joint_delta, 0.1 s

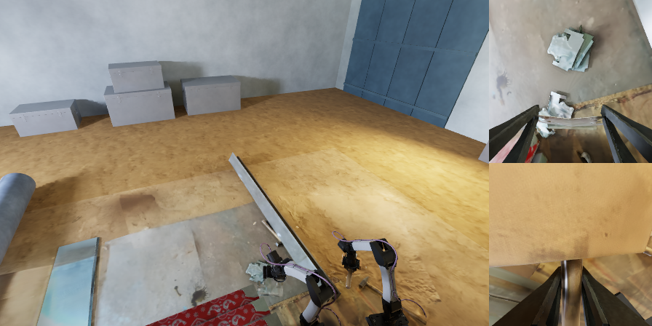R joints 11 119 72 -47 11 45, 339 -198 111, -4 -19 -98, -56 -81 19, 25. L joints 26 82 51 -33 4 32, 303 364 228, 42 13 -90, -9 -98 -18, 84. Camera -596 656 1599, 84 -12 -52, -14 -99 0

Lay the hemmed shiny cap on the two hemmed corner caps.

R491528473549495494475 L526571541422385687476
